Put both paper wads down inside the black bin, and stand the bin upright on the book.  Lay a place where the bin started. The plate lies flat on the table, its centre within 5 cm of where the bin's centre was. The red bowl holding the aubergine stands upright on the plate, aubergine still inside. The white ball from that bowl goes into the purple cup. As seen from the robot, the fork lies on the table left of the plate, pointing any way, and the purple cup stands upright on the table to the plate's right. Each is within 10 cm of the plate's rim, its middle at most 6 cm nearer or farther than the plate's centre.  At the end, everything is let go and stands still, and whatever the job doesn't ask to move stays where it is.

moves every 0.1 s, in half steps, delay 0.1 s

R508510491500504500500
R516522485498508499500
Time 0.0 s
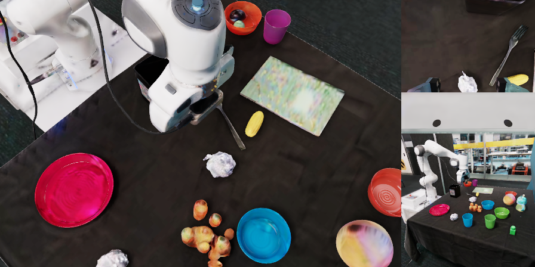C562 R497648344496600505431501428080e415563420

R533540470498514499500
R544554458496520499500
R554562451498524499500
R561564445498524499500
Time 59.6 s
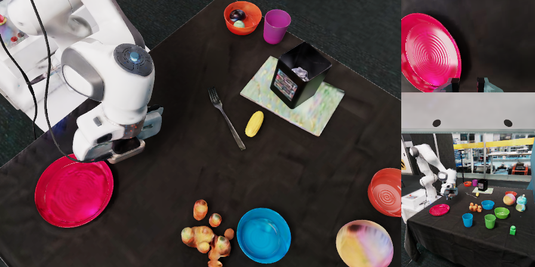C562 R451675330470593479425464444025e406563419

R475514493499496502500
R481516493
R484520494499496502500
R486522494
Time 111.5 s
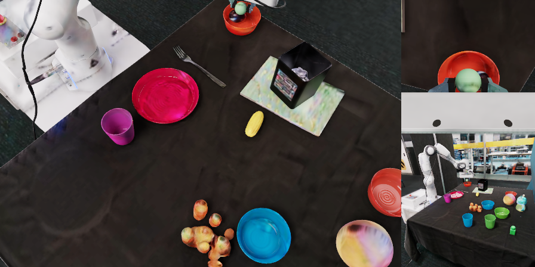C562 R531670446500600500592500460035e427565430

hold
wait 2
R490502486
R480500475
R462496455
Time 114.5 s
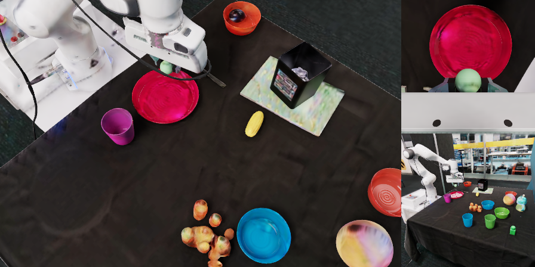C562 R479661383499600501590501456035e382567435

R429496429498500499500
R432496430
R432496430
R434496430
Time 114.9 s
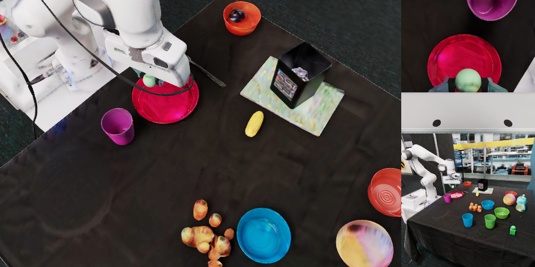C562 R470660372500600502590501456035e379568436

R435494427
R437494425496500501500
R440496428
R455498444
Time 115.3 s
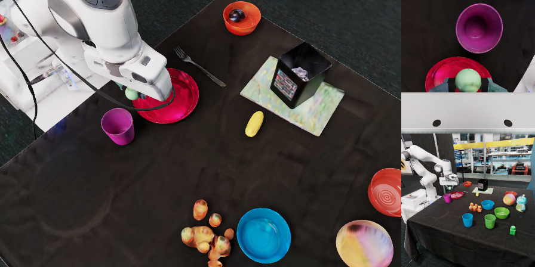C562 R460659362501600502589500455035e377569438

R463502450
R469506457
R471510458
R474512460
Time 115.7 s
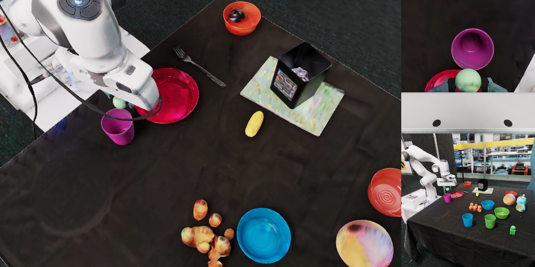C562 R455659356501600501589499455035e377569438

R477512463
R485512469
R490516472
R491520476
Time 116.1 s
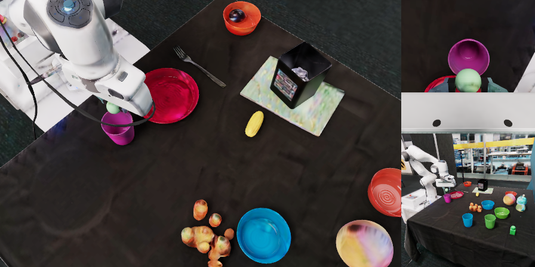C562 R452659354501600502589500455035e377569438

R490522474497500503500
R492526473
R494524473
R497520476494500502500
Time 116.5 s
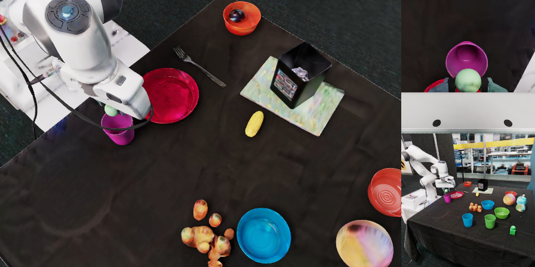C562 R450661353501600503589501455035e378568437

R498516478494500502500
R498514480494500502500
R498512480494500502500
R499512482494498500500
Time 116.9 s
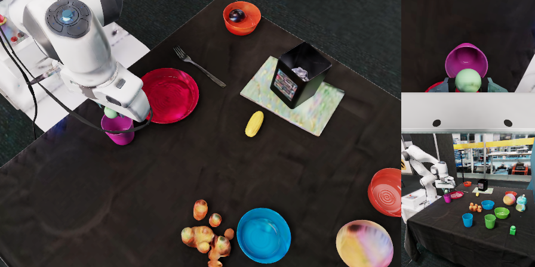C562 R450662352500600502589501454035e378568436

R500510485
R502508491
R504504499
R505502503
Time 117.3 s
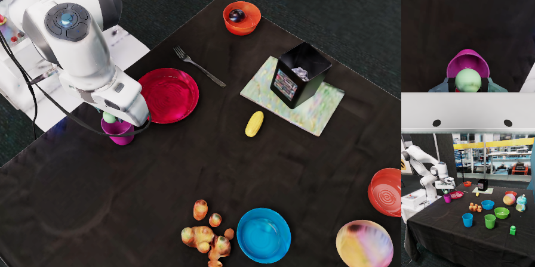C562 R449663349500600500589500454035e379568435

R505500503
R503498503
hold
hold
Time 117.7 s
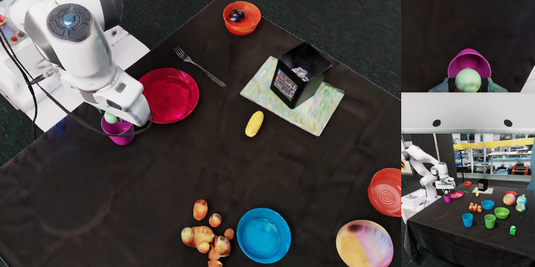C562 R450663350500600500589500455035e379567435

hold
R498510501
R498520501
R499520502
R501526502
R501526502
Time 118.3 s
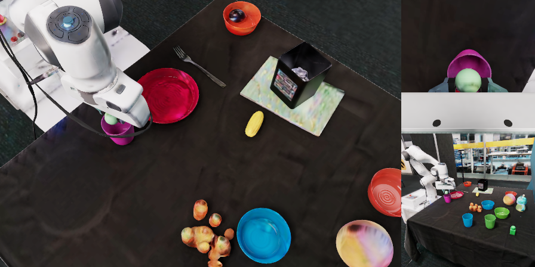C562 R450664349501600500589499455035e380567434

R501528502
R501524502
R499524502
R499524502
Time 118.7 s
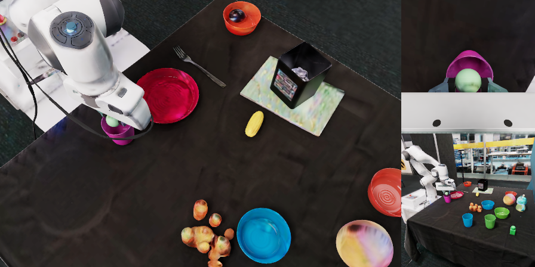C562 R450667349501600500589499455035e381567433

R499524502
R499520502
R501514502
R501508502
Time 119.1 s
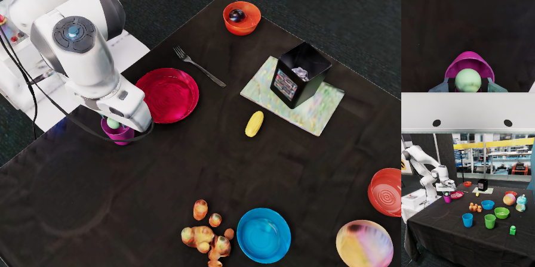C562 R450670349501600500589499455035e382566432

R501506502
R499506502
R499506502
R499506502501502502514
R498504501501502502508
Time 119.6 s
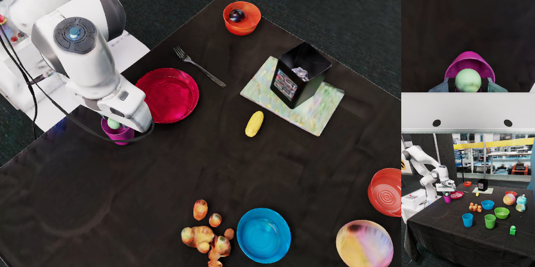C562 R450670350500600500589500455037e382566432

hold
hold
hold
hold
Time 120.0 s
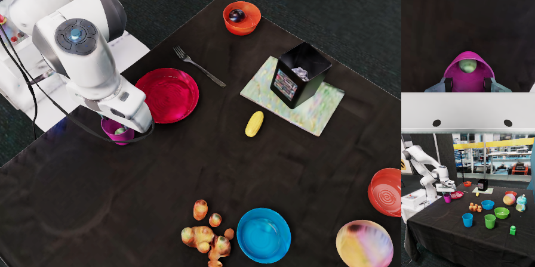C562 R450671350500600500589500455043e383566431

hold
hold
hold
hold
hold
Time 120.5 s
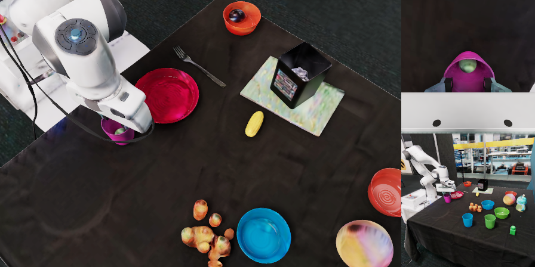C562 R450671350500600500589500455043e383566431

R505486503500500500495
R509472508500502500495
R527464528502510499492
R543460548504516501492
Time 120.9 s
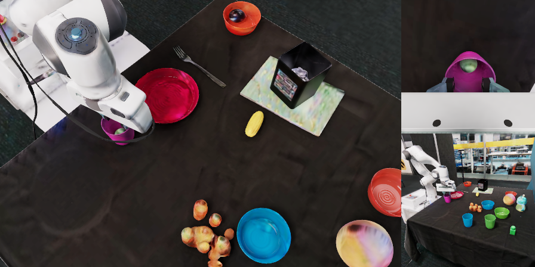C562 R451670350500600500589500454038e383566432

R557466567506518500492
R566474577508518500493
R568482582510518499495
R568490584510518499500
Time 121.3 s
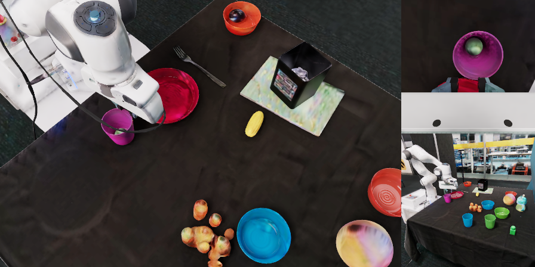C562 R459666356499600499584501446027e383566433

R566494585510520499500
R564498585511520501500
R562500584513522500500
R564502584513522500500
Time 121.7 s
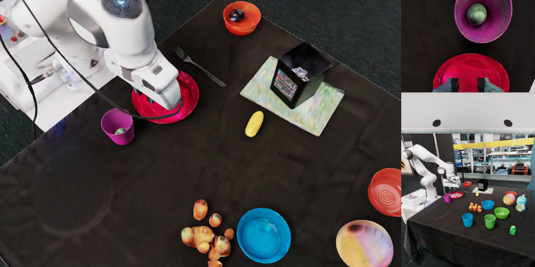C562 R469666366499600501578501438026e384566433

R563504582511522503500
R565504581511520503500
R568504578511520503500
R572504575511520503500
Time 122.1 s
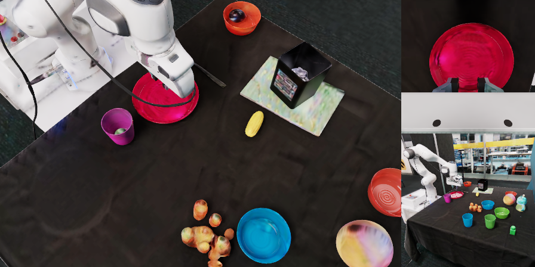C562 R477667377499600505571504430026e386565432

R575502572509522504500
R577502571509522504500
R579504571509522504500
R579504573509520504500
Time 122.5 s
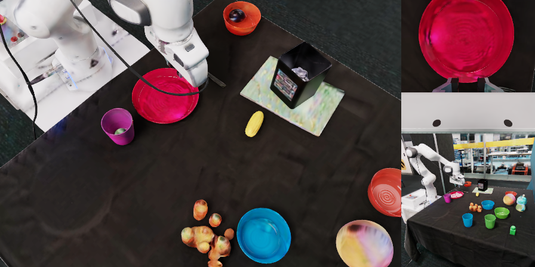C562 R486667388499600507563507423026e391564431

R579504573509520504500
R579504573509520504500
R579504573509522504500
R579504573509522504500
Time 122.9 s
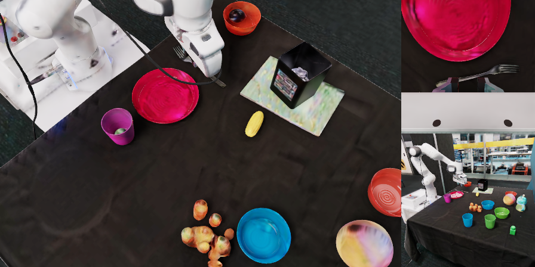C562 R496668397498599510555509417026e398563429

R580504575509522504500
R580506575509520504500
R580506575509520504500
R581506577509520504500
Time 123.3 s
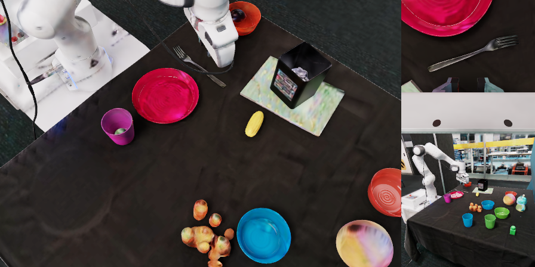C562 R506668407498599512546512412026e406562428

R581504577509522504500
R579504577510522505500
R579504577510520505500
R579504577510520505500
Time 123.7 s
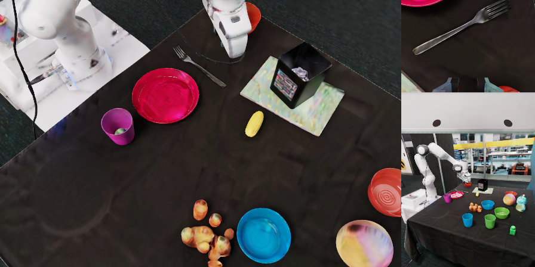C562 R516669417498599514536514408026e414562427

R579506577509518504500
R576508574509516504500
R559508560509512504500
R550510552507512504500
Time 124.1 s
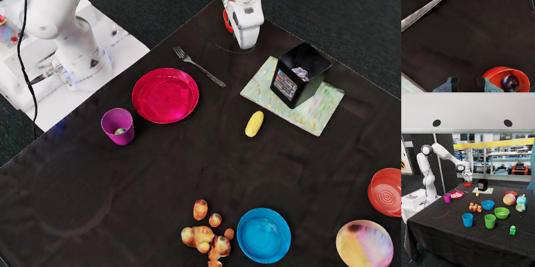C562 R525670426497599517528517405026e422564427

R544510544507512504500
R539510543507512504500
R536508539507512502500
R531506537507510502500
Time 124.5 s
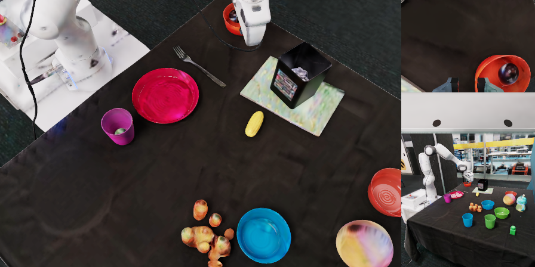C562 R531672431497598518522518404026e428565427

R523504529507506502500
R518504526507506502500
R515508525509508502500
R515510525509510502500
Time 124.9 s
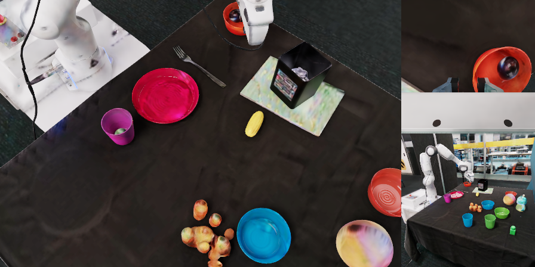C562 R533673433496598519519519404026e431566427

R515512525507510502500
R514510525507508502500
R511504524506506500500
R511500522506504500500
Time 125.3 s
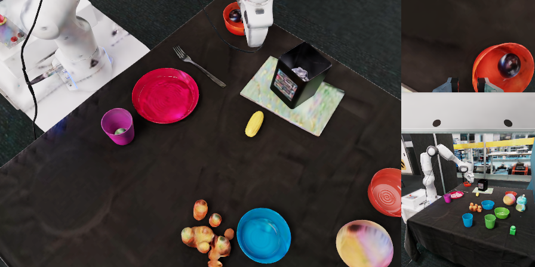C562 R534676434496598520514520403026e433566426

R507496519
R507494519
R507494519
R507496517
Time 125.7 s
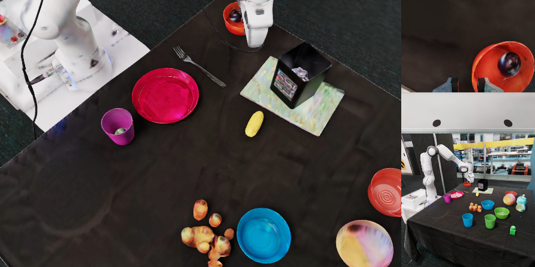C562 R535676434497598521513521403026e434566426

R504496515
R503498510
R501500504
hold
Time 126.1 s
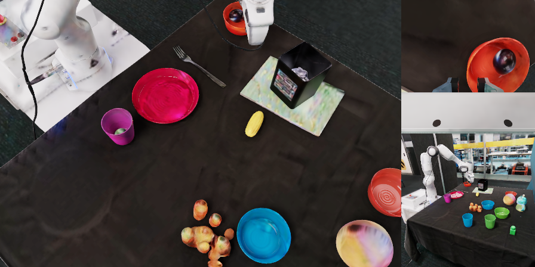C562 R535675436497597522513523403026e434567427

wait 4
R496510501
R495524504
R494536508
R495546510
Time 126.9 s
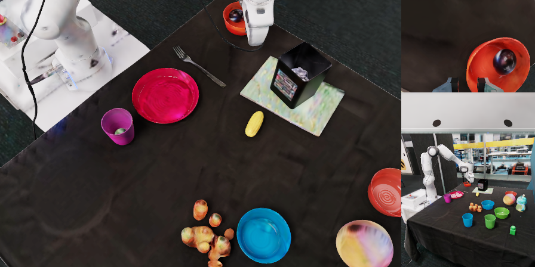C562 R535677436496597523512523403026e435567426

R497544511
R496542509
R496534507
R495528506
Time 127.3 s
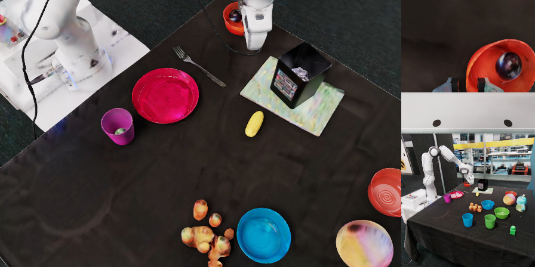C562 R535682438495597523512524404026e438568426

R495520504498498494495
R494512502498498494495
R494508502498498494492
R494504502498498494492
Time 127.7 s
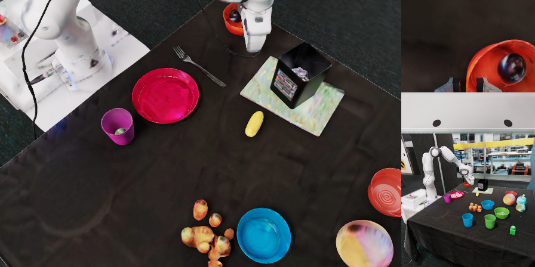C562 R535685438495597523512524404021e440569426

R494504502498498494492
R494504500498498494493
R494504500499498496494
R494500500499498498495
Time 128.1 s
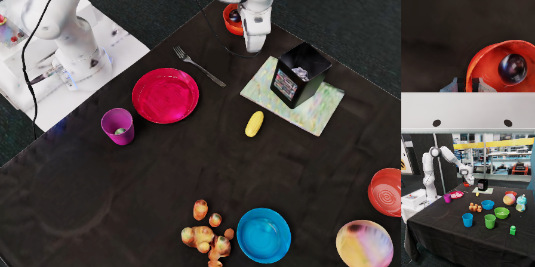C562 R535686439496597523513523404009e440569426

R496498499499498498495
R498496499
R498496499
hold
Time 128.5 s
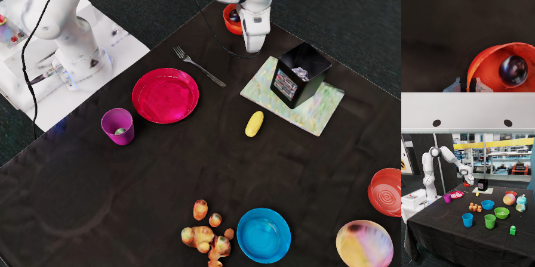C562 R535686439497597523514523404003e440569426

hold
R498484499500500500506
R498470499
R498444499
R498420499
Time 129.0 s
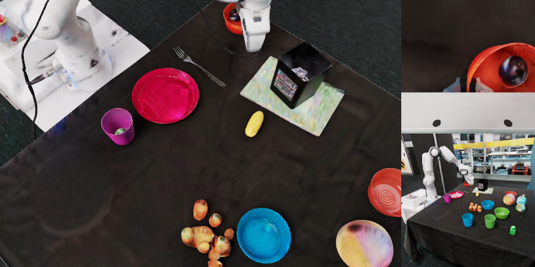C562 R535684439498597522514523404003e438568426

R496418499
R496422499
R499446496499502504500
R501468496500504506500
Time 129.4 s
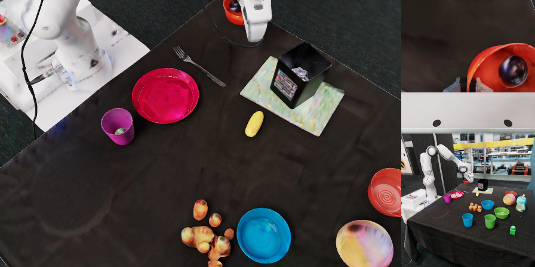C562 R535675439499597523516522404003e433566427

R503484495500504506500
R502492493500504508500
R502492493500504508500
R503492495500504506500
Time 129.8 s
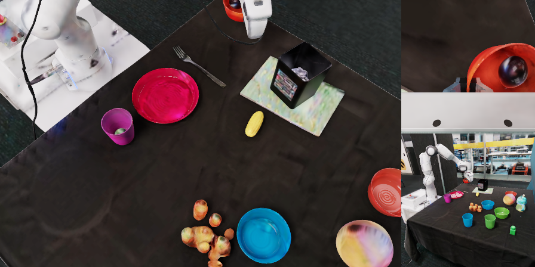C562 R534673439499597523516523404003e431566427

R507492494499504504500
R507494496
R505498496
R503502497
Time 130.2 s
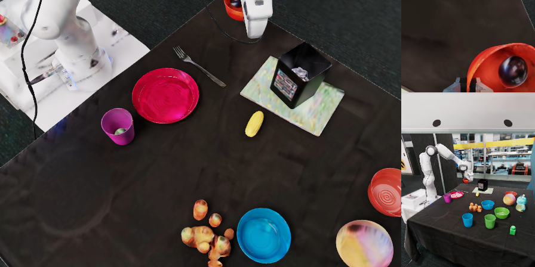C562 R534671439497597523513524404003e431566427

R501504498
R502506499
R502506499
R502504499
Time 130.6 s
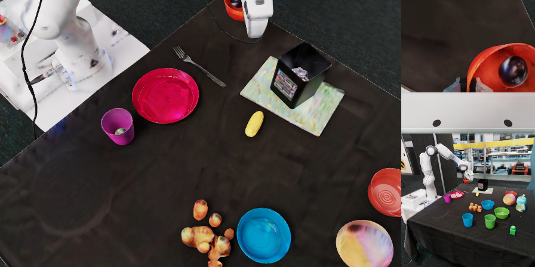C562 R534671438497597523513523404003e431566427

R502504501
hold
hold
hold
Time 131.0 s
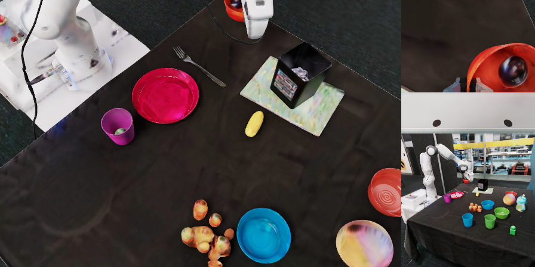C562 R534672438497597523513523404003e431566427

hold
R490498486
R480496475
R461494451
R444492435
R426488424
R416484420
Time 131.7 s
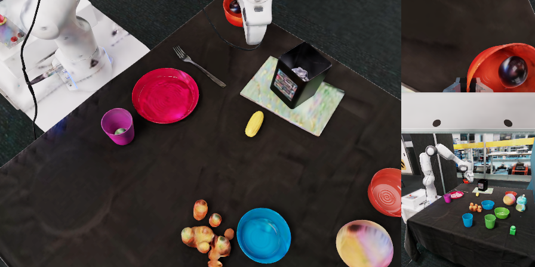C562 R533672432497597522512523403003e430565426

R411480424
R410480426
R410480428
R410482428
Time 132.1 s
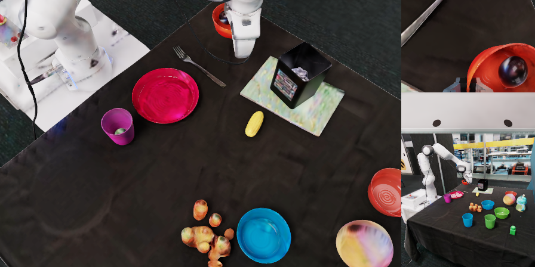C562 R524671420496597522511523403003e423564426

R410482428
R413484429
R413484431499494498500
R413484431501494498500
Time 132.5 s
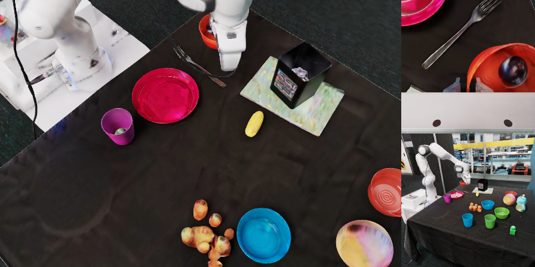C562 R515670408496597522511522403003e416563426

R416484433501494498500
R416486433501494498500
R416486433
R416486435
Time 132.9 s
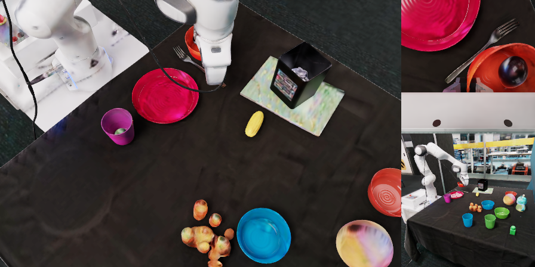C562 R505668396496598522511522403003e410562426

R419486436501496498500
R420486438501496496500
R421488437503494495500
R422490439503494495500
